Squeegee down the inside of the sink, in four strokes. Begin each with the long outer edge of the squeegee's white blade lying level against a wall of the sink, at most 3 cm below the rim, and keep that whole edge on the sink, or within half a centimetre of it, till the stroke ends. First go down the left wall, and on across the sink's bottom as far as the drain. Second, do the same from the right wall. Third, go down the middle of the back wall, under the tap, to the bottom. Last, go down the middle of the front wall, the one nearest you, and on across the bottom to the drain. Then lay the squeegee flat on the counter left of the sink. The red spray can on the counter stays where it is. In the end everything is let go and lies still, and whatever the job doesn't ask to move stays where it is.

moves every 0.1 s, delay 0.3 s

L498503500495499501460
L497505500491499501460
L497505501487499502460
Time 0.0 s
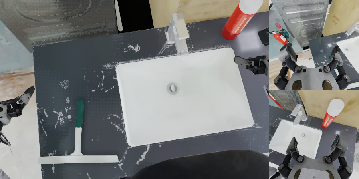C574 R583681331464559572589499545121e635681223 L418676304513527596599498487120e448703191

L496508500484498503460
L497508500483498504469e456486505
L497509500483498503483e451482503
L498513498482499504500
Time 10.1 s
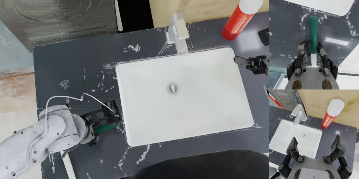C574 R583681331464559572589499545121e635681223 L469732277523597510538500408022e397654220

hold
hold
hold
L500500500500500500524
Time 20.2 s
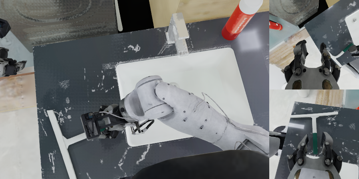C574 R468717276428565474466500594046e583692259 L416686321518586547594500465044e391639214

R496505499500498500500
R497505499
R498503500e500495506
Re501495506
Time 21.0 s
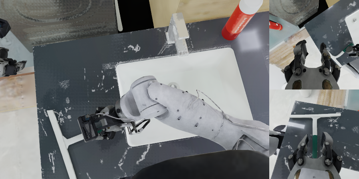C574 R466720275429565472463500593046e583689262 L416686321518586547594500465044e391639214

R502505500
R502507499500499499500
R501505499e503495505
R501505499e504494505
R502505501
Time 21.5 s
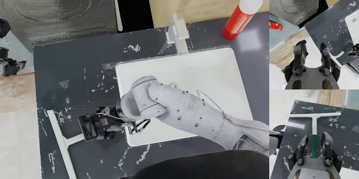C574 R467721275429565472463500593046e583689262 L416686321518586547594500465044e391639214

R502507500
R501505500
R501506499
R501507499e504496504
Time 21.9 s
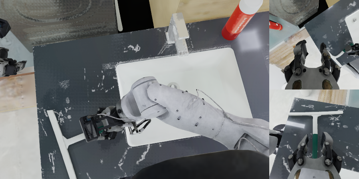C574 R467723275430565471462500593046e584688263 L416686321518586547594500465044e391639214

R500507499e504495505
R501505501
R500504501
R500506500
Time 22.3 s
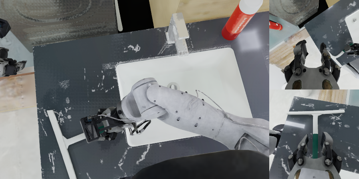C574 R467725275430565471462500593046e585688263 L416686321518586547594500465044e391639214

R500507499
R500505498e503495504
R500504498e503494505
R501505501
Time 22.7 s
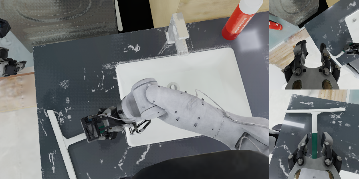C574 R467727276430565472463500593046e585687264 L416686321518586547594500465044e391639214

R500506501
R500505500
R499505498
R499505498
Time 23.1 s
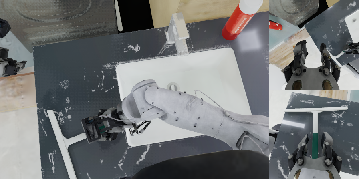C574 R467729275430565471462500593046e585686265 L416686321518586547594500465044e391639214

R500506498e502495504
R501507498e502494505
R500500500500500500500
hold
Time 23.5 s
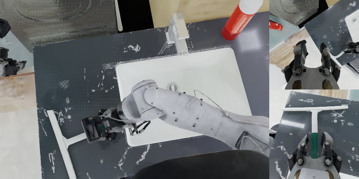C574 R466730275429564471462500593046e585686265 L416686321518586547594500465044e391639214

hold
hold
R500501500500500500460
R500501500500500500460
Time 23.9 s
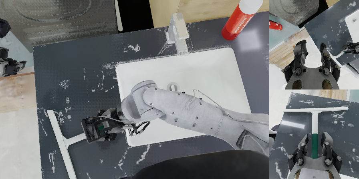C574 R466730275429564471462500593046e585685266 L416686321518586547594500465044e391639214

R500501500500500500468
R500501500500500500479
R500501500500500500479
R501501500500500500479
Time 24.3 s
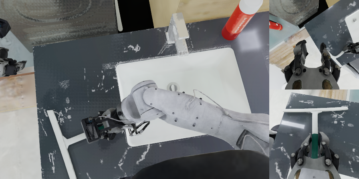C574 R466730275429564471462500593022e586685266 L416686321518586547594500465044e391639214

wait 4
R502489500501500498490
R504478501501500497490
R516466509503502496490
R528461516504504494490
R533471518504504494490
R530481516504503495490
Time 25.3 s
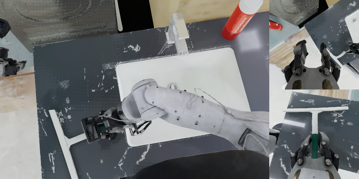C574 R470725276432569473464501593022e588682268 L416686321518586547594500465044e391639214

R530488515503504495490
R517490510502503498490
R518491510501502497490
R525490512501503495490
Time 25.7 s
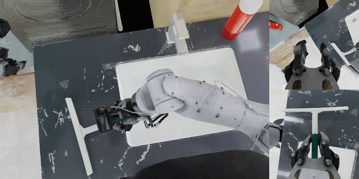C574 R483718282438576480469500595022e596677270 L416686321518586547594500465044e391639214

R531489518503504494490
R518491510502502497490
R517491510502502497490e509494499
R524490513502503495490
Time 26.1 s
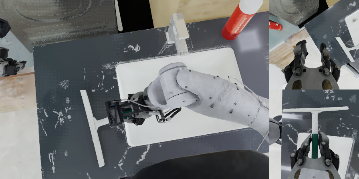C574 R493717288443581484473500596022e602673271 L416686321518586547594500465044e391639214

R529488518502504494490
R517490511502502497490
R516490511502501497490
R523489513502502494490e512478505
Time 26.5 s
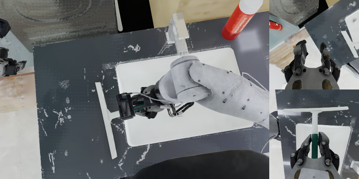C574 R504715293449585488477500597022e607670271 L416686321518586547594500465044e391639214

R529488519502503493490e514473505
R519491513502502496490
R518497515502502492490
R522502517502503487490
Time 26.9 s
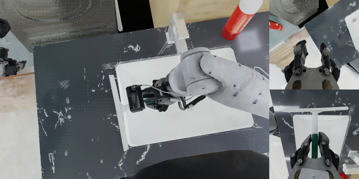C574 R513712298456589491480500598022e611664271 L416686321518586547594500465044e391639214

R515500515502503491490e497477510
R495504504502501495490e491480512
R487509501502500494490
R482510497501498495490
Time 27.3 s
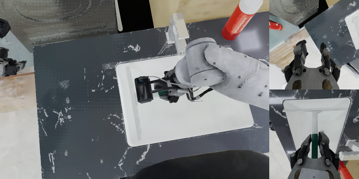C574 R522713305469595495484500599022e612659273 L416686321518586547594500465044e391639214

R485508498501499497490
R488506498501500498490e488485509
R492503498e493480508
R494498500
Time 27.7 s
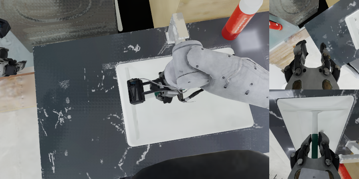C574 R519717305476597498485499599022e607655277 L416686321518586547594500465044e391639214

R492497501
R489498498500499500490
R490499498e491487506
R490499498e491484506
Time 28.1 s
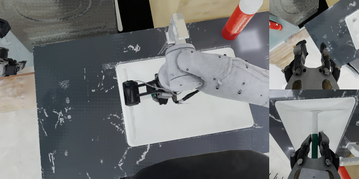C574 R517719305478598498485498599022e604650279 L416686321518586547594500465044e391639214

R492498501
R493497500
R495497499
R496497499e497494502
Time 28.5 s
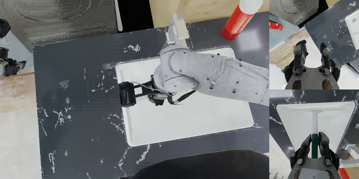C574 R514720305479598498484498599022e601647281 L416686321518586547594500465044e391639214

R496497499e497494502
R498498500
hold
hold
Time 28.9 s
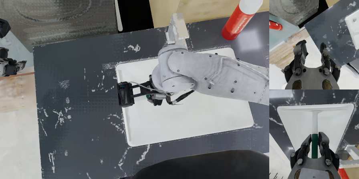C574 R513719304479598498484498599022e600646281 L416686321518586547594500465044e391639214

R499500499499500501490
R498501499499500503490
R499508500
R499515499
R499526498
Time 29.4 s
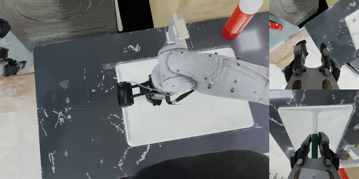C574 R513719304477597498484499599022e600646281 L416686321518586547594500465044e391639214

R498534499500500499490
R499539497
R499539497499500498490
R500527498
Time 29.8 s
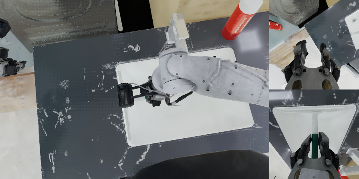C574 R512728305476597499484498599022e599650281 L416686321518586547594500465044e391639214

R499526498
R499530500500500499490
R500531497
R499526498
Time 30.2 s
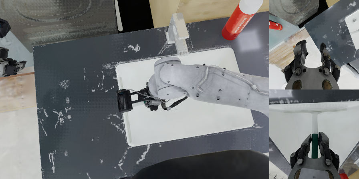C574 R511739305478598498484498599022e596655281 L416686321518586547594500465044e391639214

R500518499500500499490
R501513498
R503508500500500498490
R506506501500500497490
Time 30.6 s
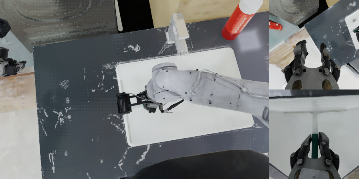C574 R511749304479598498484498599022e593659280 L416686321518586547594500465044e391639214

R514502502500500496490e505504497
R521501502500500496490e511503496
R529500504500501497490
R535499504501500497490
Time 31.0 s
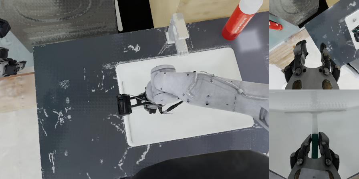C574 R513752305482598499484498599022e593660280 L416686321518586547594500465044e391639214

R533499505501500497490
R532499504500500496490
R535498505501500496490
R536498506501500496490
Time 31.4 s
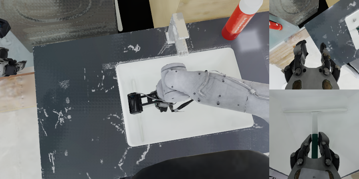C574 R524752306486599500485498599022e600660278 L416686321518586547594500465044e391639214

R536498505500500496490
R534498505501500496490e519500490
R532498505501500496490e518501490
R520499501
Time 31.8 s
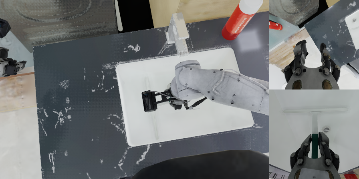C574 R539751309492600500484499599022e608657276 L416686321518586547594500465044e391639214

R516499502500500499490
R515499502500500498490
R515499503
R512499501
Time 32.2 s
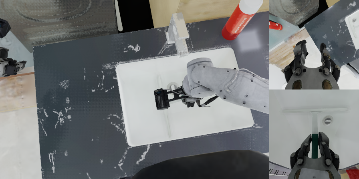C574 R548751310496600501484498599022e613657273 L416686321518586547594500465044e391639214

R511499501501500499490
R508499501
R507499501500500499490
R508499501
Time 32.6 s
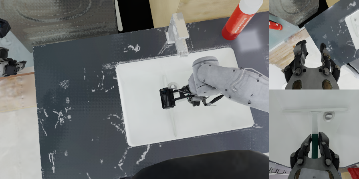C574 R553750311498600501484498599022e615656272 L416686321518586547594500465044e391639214

R508500501
R508500501500500499490
R504500501
R502499501
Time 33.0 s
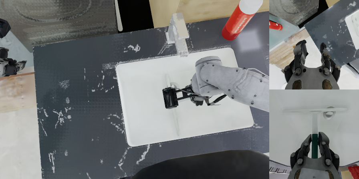C574 R555750312499600502484498599022e617655272 L416686321518586547594500465044e391639214

R502500500
hold
hold
hold
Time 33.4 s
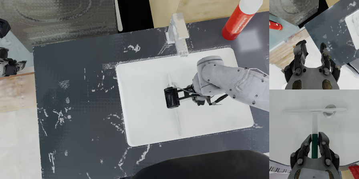C574 R557750312499600502484498599022e617655271 L416686321518586547594500465044e391639214

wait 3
R500489500
R500478500
R502469502501500494490
R505467503503500487490
R504465504504499484490
R506464502503499482490
R509465503503500481490e474463519
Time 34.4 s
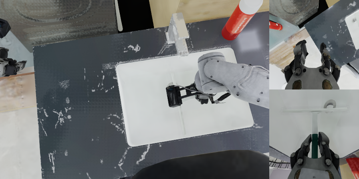C574 R559741312507600502485499599022e617651272 L416686321518586547594500465044e391639214

R509468503503499481490e466444520
R516469507504499480490
R519471509505499480490
R521476508505500479490e455454506
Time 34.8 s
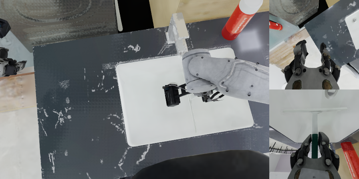C574 R562728311532595505484500599022e609641278 L416686321518586547594500465044e391639214

R521478507504500479490e452460503
R524480508504499479490
R525483508504500479490
R523489506504500481490e458487498
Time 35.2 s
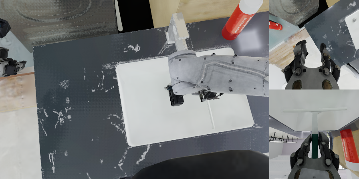C574 R569718313557582510483499599022e593622282 L416686321518586547594500465044e391639214

R522491506504499483490
R518495505503500487490
R513499503502501491490e477500498
R508501501501500494490e476499497
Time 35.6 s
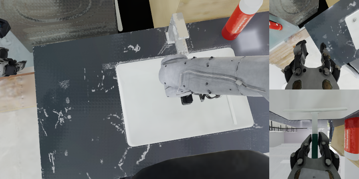C574 R580712316578560515482498598022e575615281 L416686321518586547594500465044e391639214

R505500502501500494490
R503507503501500496490
R501515501e481509499
R501526500e478515499
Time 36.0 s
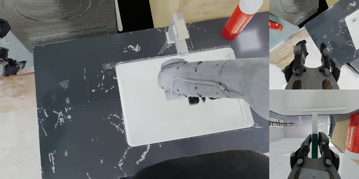C574 R584713316583553516482499598022e567615281 L416686321518586547594500465044e391639214

R501531502
R501523500
R501524499
R501531501e484524499
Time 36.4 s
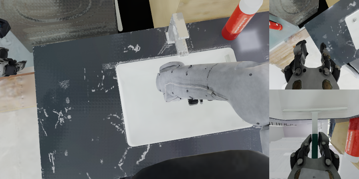C574 R584720317584551516482498598022e561620281 L416686321518586547594500465044e391639214

R501527499e482520497
R501525500
R501530501
R501531499
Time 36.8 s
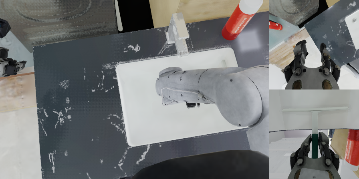C574 R585731316584551516483498598022e557629281 L416686321518586547594500465044e391639214

R501525499
R500518500500500501490
R499513500
R497508500500500502490
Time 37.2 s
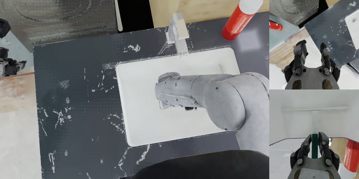C574 R585742317585551516482498598022e555639281 L416686321518586547594500465044e391639214

R495505499500500503490
R487502498500500504490
R479501497500500505490
R469500496499500505490
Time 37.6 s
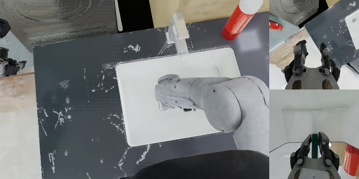C574 R585746317583553516482498598022e555643280 L416686321518586547594500465044e391639214

R463500495499500505490
R467500496500500504490
R468500496500500504490
R465500496500500505490
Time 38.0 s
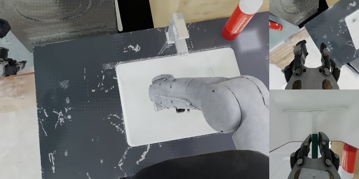C574 R576746315580558515483498598022e553641280 L416686321518586547594500465044e391639214

R464500495499500505490
R465500495499500505490
R465500495500500505490
R468500495500499504490
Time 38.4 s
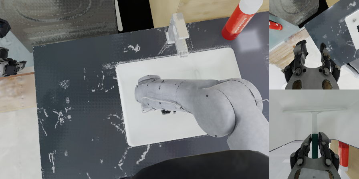C574 R563746313577563515483498598022e549641278 L416686321518586547594500465044e391639214

R479500496
R483500497499500502490
R484500497499501503490
R484500497
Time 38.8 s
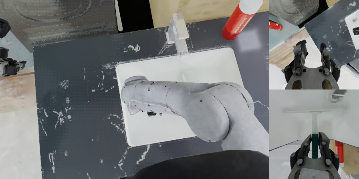C574 R551746311573567515482498598022e545641276 L416686321518586547594500465044e391639214

R487500498
R489501498500500502490
R491501498e501502500
R492500498
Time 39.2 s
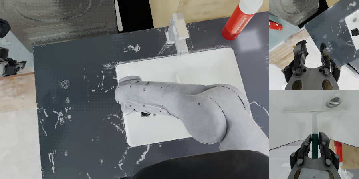C574 R545745310571569514483498599022e543642275 L416686321518586547594500465044e391639214

R493501498
R493500498500500501490
R492500498
R495500498
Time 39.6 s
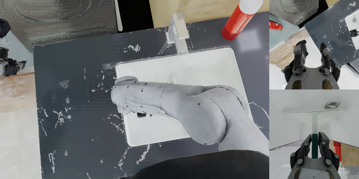C574 R542746310570570514483498598022e543643275 L416686321518586547594500465044e391639214

R497500499
hold
hold
hold
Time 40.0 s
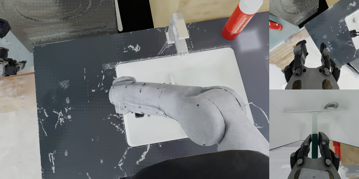C574 R541745309569571514483498598022e542643274 L416686321518586547594500465044e391639214

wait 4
R500489500
R500478500
R500465501500494500490
R501459500500488499490
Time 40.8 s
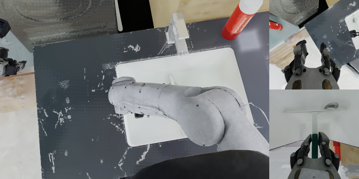C574 R540745309569571514483498598022e542642274 L416686321518586547594500465044e391639214

R500458499501484499490
R500460499501482498490
R500466499501481498490
R499473499501481498490e508470495
